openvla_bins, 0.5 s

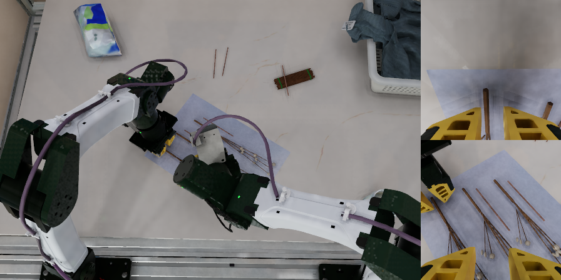R -7 36 808, -21 -40 89, 95 -32 8, 24. L -114 13 891, 17 43 89, 57 -77 27, 14. Camera 856, -4 -35 -93

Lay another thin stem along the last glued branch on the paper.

167 88 147 110 137 135 37 108 117 93 131 118 142 34
